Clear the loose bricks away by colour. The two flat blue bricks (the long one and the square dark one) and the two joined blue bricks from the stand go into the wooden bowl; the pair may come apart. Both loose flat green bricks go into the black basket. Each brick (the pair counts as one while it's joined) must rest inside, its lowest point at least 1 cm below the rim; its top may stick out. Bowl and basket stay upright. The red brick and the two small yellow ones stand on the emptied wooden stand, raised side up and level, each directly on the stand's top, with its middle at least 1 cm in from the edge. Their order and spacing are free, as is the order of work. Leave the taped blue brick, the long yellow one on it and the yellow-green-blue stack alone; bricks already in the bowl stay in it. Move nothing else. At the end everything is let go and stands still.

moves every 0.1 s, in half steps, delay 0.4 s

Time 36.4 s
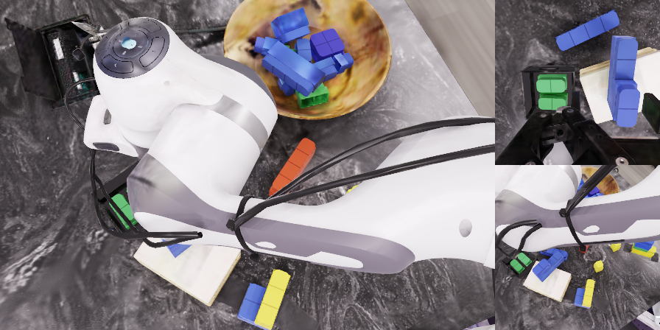C568 R476680316500600500564500423064e581597264

R507546492
R500528496
R496522497
R495512498
R492506497
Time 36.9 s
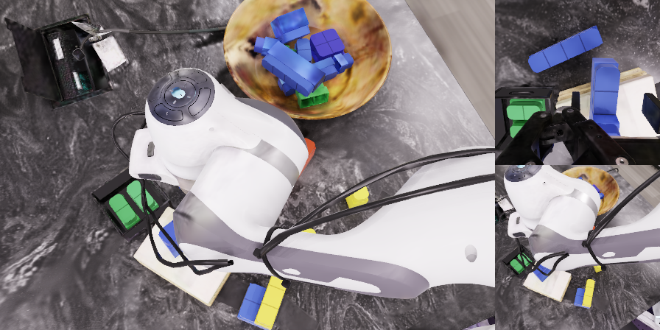C568 R484696313501600501564500423064e585596260

R492500497
R490498498
R490498498
R490498498
R492498497
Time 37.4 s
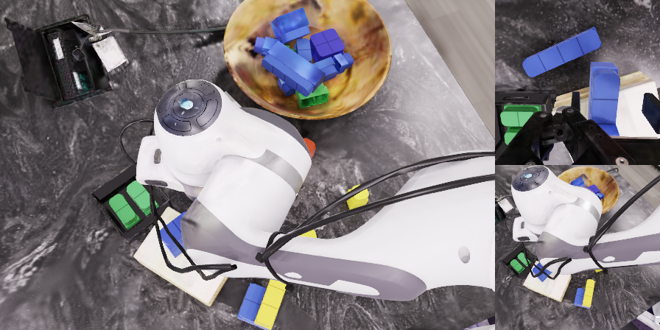C568 R484699313501600501564500423064e585596260

R492498497
R493498499
R493498499
R493498499
R496500500
R496500500
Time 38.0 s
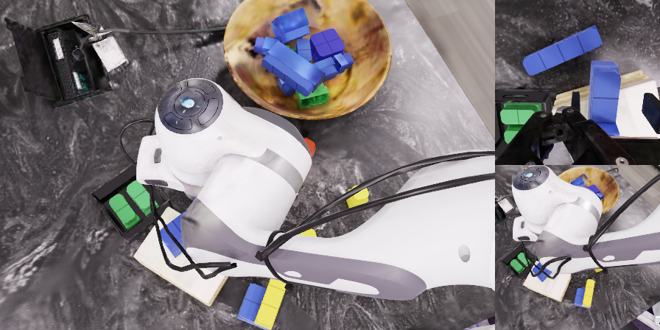C568 R484699313500600500565500424064e585596260

hold
hold
hold
hold
hold
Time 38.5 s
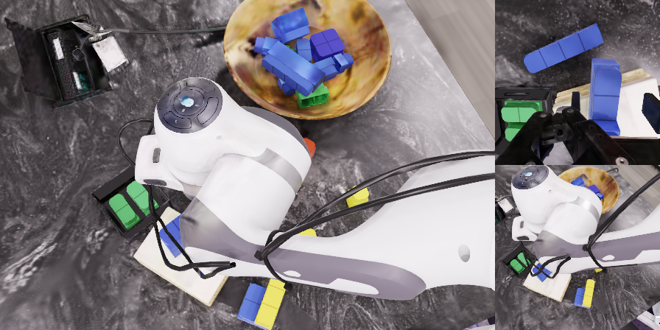C568 R483698313500600500565500424064e585596260

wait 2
R504520498500502500500
R503540496499504498500
R503556496
R503564496
R502560499503506501500
R504550498503506501500
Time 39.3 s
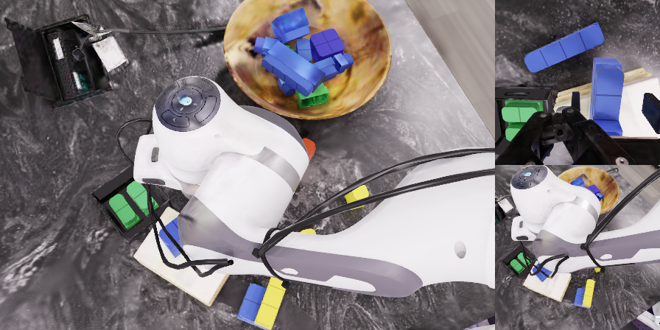C568 R483700313500600499565499424064e583596262

R504538500505506502500
R505530502507504501500
R505522502507504501460
R507520501507504501460
R507514501506504499460
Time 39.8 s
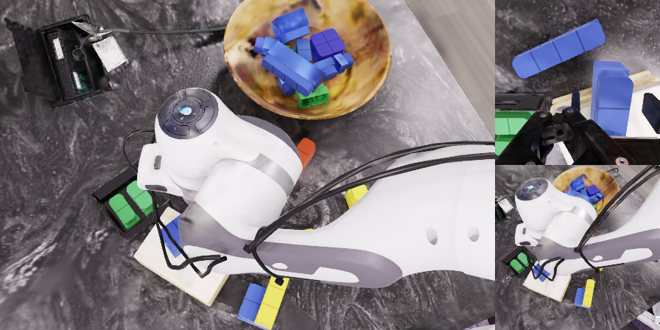C568 R482709312500600497564497424064e581597264

R508512503506504499460
R506508504506504499460
R506508504507502501467
R516484514507502501469
R526462525507502501469
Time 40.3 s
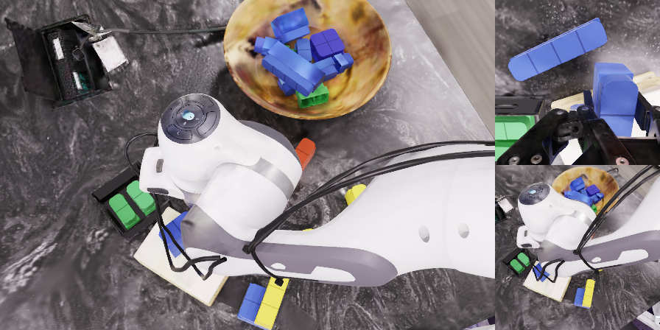C568 R482711312500600496564497423033e581598265

R556430559506498499469
R585402590506496499490
R614390618504492498490
R626388629502490499490
R632400631500488500490
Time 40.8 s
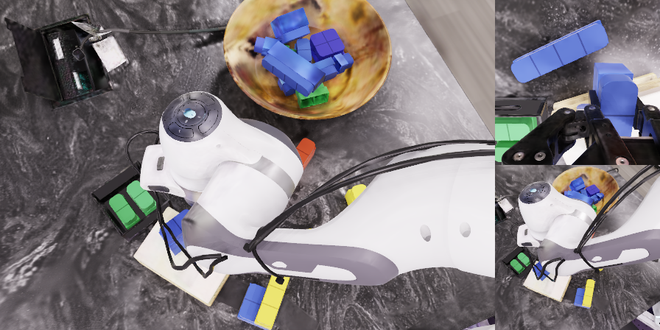C568 R483709315499600498564499423031e582597264

R630414628498488501490
R627428627496488502490
R626438628496488500490
R627452631496486500490
R625462635496486500490
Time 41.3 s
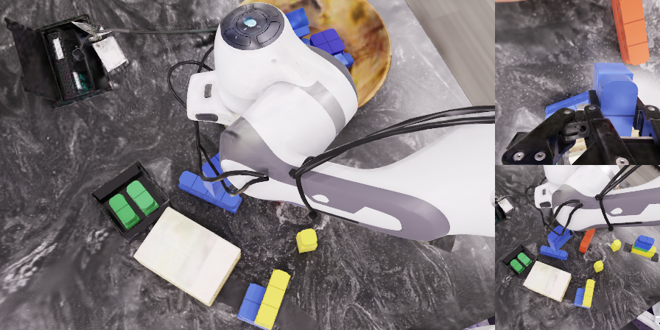C568 R505691341500600501567501426031e589595261

R623484640497486499490
R621502645496486497490
R618536645496486497490
R614560645496486497490
R595592625496486497490
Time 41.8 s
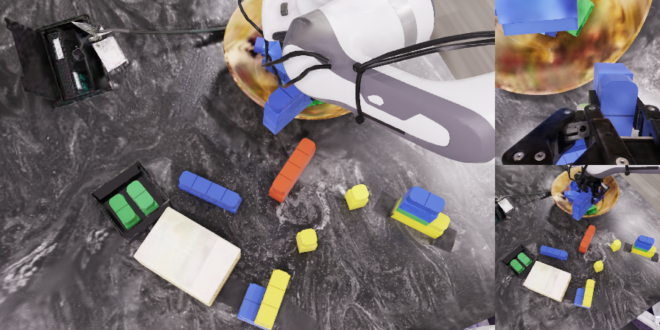C568 R530683367499600501571502430031e593596266

R574614609499488498490
R545616578499490498490
R524606553502492499490
R508580534502494499490
R502558521
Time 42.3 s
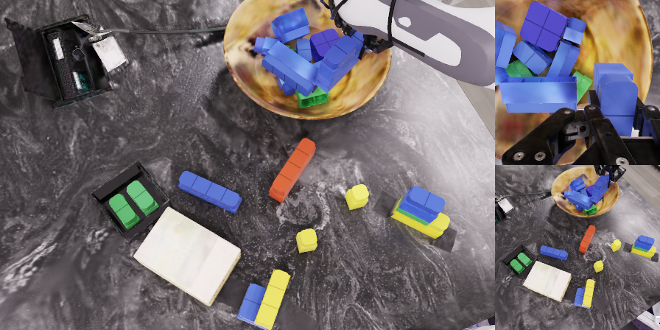C568 R553697391500600499575500434031e591600281

R502538513
R503528510
R505520506
R504518504
R505512502
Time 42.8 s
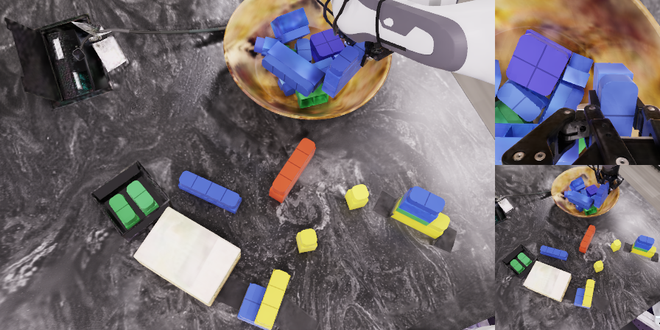C568 R555712396500600498576499435031e589604290

R506506499
R506502499
R506500499
R506500499
R506500499
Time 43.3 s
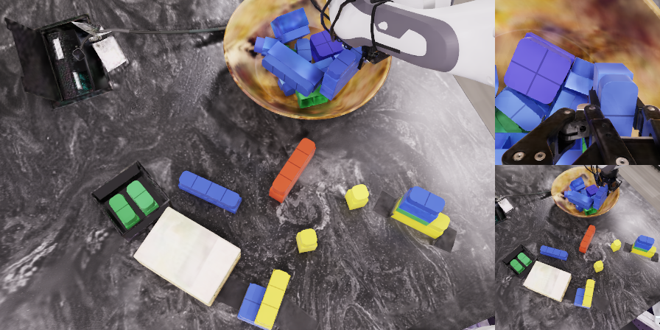C568 R554715397500600498576499436031e589605292

R505500497
R503498496
R500496496
R497494495
R499494494
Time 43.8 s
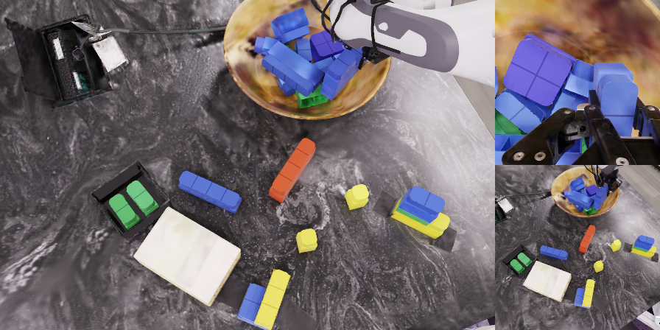C568 R555715398500600499577499436031e589605292

R500494496
R501496497
hold
hold
hold
